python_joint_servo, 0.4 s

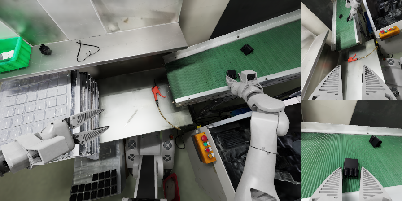R joints -72 -19 15 -91 -23 -43 29, 695 -526 311, 81 -20 -55, 2 -93 37, 53. L joints 142 65 -54 -150 -24 28 -42, 400 159 463, 53 -56 -64, -84 -21 -50, 63. Camera 308 -35 890, 37 2 -93, 0 -100 -2
right.servo_j([-1.260, -0.332, 0.262, -1.582, -0.401, -0.754, 0.511])
right.gripper.move(0.053)
left.servo_j([2.474, 1.134, -0.941, -2.618, -0.416, 0.495, -0.728])
left.gripper.move(0.063)

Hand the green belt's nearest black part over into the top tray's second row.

right.gripper.move(0.030)
left.gripper.move(0.064)
